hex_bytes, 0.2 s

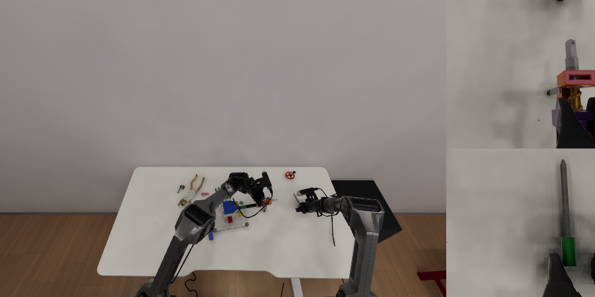R 410 1006 478, -10 91 40, 97 0 25, 29. L 176 870 468, 54 84 9, 18 -1 -98, 17. Camera 1019, -1 75 67, 100 2 0

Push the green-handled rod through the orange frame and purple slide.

7FC7FF805800800800CFC800800800800800800FFF
